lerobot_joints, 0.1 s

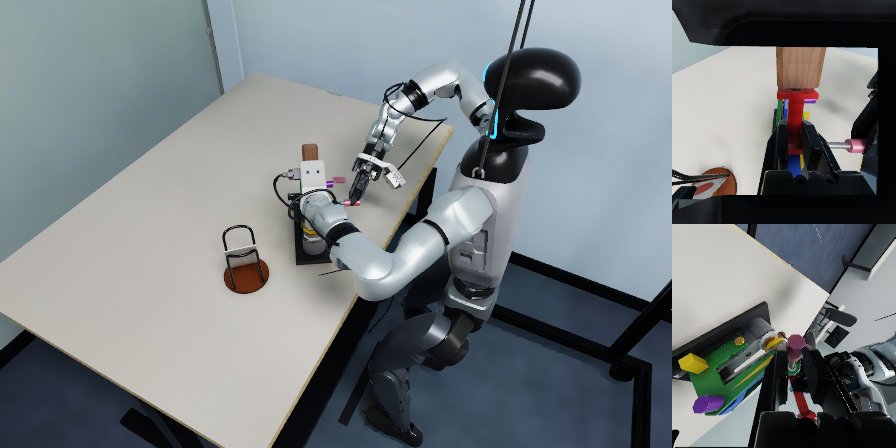R joints -110 -50 110 -5 -29 -28 -7, 250 59 141, 0 78 -63, -44 56 70, 16. L joints -52 80 -46 -16 -74 21 -18, 327 105 167, 55 -70 -45, -79 -62 -1, 14. Camera -94 711 843, 35 -59 -73, -86 -52 1
{"right_j1.pos": -109.6, "right_j2.pos": -50.4, "right_j3.pos": 110.0, "right_j4.pos": -4.6, "right_j5.pos": -29.2, "right_j6.pos": -28.0, "right_j7.pos": -6.8, "right_grip.pos": 20, "left_j1.pos": -52.4, "left_j2.pos": 80.2, "left_j3.pos": -45.7, "left_j4.pos": -16.2, "left_j5.pos": -73.8, "left_j6.pos": 21.2, "left_j7.pos": -18.1, "left_grip.pos": 17}

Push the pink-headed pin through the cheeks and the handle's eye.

{"right_j1.pos": -107.1, "right_j2.pos": -48.7, "right_j3.pos": 109.9, "right_j4.pos": 2.2, "right_j5.pos": -28.5, "right_j6.pos": -33.1, "right_j7.pos": -14.0, "right_grip.pos": 0, "left_j1.pos": -52.3, "left_j2.pos": 80.3, "left_j3.pos": -45.7, "left_j4.pos": -16.1, "left_j5.pos": -73.6, "left_j6.pos": 21.2, "left_j7.pos": -17.9, "left_grip.pos": 0}
